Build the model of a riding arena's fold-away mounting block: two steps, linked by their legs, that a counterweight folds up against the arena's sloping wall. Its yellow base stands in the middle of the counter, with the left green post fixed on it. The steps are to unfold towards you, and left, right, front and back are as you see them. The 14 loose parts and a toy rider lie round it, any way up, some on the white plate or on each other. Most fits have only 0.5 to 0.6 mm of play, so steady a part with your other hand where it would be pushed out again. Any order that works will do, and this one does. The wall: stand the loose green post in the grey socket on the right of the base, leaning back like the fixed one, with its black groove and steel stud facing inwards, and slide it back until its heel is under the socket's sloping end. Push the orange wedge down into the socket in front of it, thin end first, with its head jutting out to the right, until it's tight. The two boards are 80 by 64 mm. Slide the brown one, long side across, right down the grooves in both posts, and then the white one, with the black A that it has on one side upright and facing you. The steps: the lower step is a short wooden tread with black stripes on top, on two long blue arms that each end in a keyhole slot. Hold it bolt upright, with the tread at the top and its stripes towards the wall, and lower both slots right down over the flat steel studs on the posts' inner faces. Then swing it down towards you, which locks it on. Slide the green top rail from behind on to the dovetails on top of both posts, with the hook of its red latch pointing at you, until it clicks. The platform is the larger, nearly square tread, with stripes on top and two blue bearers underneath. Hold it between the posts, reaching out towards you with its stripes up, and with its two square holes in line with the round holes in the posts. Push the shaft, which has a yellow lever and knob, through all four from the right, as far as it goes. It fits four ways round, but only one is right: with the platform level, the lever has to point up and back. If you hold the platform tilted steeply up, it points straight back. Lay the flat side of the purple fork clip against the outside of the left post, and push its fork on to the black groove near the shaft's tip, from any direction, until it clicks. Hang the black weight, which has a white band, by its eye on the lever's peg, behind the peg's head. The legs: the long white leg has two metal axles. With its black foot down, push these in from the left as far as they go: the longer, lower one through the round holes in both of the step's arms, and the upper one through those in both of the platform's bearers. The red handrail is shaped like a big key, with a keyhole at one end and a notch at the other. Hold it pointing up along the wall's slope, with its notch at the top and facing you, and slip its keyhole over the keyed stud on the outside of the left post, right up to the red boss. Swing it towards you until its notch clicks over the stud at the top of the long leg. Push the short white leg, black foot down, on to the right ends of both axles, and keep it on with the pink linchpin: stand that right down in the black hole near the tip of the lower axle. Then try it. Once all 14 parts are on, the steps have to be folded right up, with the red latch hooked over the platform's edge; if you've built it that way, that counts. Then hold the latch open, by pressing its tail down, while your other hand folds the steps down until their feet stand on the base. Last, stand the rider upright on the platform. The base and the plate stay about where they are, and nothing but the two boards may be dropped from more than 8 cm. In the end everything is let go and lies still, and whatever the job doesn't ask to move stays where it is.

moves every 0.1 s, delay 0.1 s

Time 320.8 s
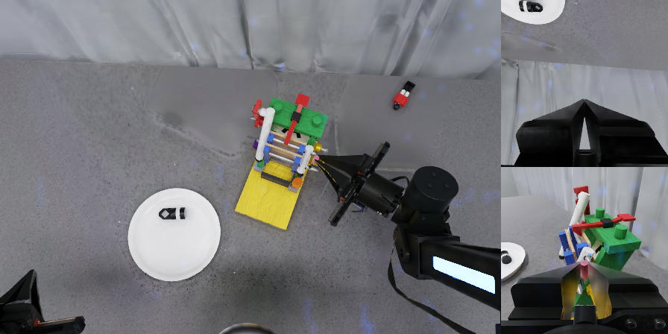C572 R530657305422524558560498580009 L430625253489560579401501485000

hold
R501498500
hold
hold
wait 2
